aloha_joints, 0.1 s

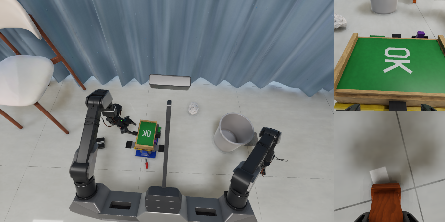R joints -42 163 -75 -15 17 -25, 118 -591 59, -18 4 -98, -25 -97 1, 30. L joints 0 133 -71 -6 -40 91, 336 220 190, -3 -65 -76, -100 2 3, 62. Camera -122 -13 1284, 49 1 -87, 6 -100 2
[-0.005, 2.327, -1.235, -0.097, -0.702, 1.593, 0.66, -0.735, 2.840, -1.313, -0.261, 0.304, -0.438, 0.32]

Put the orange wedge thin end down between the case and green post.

[-0.056, 2.314, -1.205, -0.111, -0.759, 1.444, 0.67, -0.751, 2.768, -1.230, -0.249, 0.341, -0.478, 0.00]
